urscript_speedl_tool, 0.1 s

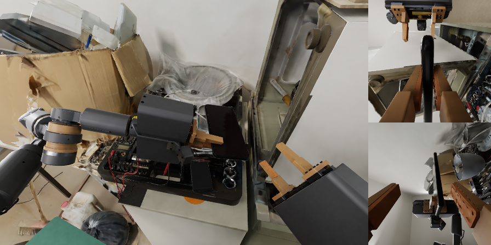R 146 273 191, -47 -18 87, -26 96 6, 49. L 42 264 229, 96 27 -6, -27 96 4, 8. Base. Head 24 44. Camera 506, -5 67 74, 100 7 0

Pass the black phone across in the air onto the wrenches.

speedl(in_tool([0.000, 0.000, 0.000, 0.00, 0.00, 0.00]), a=5) # right
rq_move(78) # right
speedl(in_tool([0.002, -0.008, -0.009, 0.00, 0.00, 0.00]), a=5) # left
rq_move(255) # left
set_base([0.000, 0.000, 0.00])
set_head([0.00, 0.00])
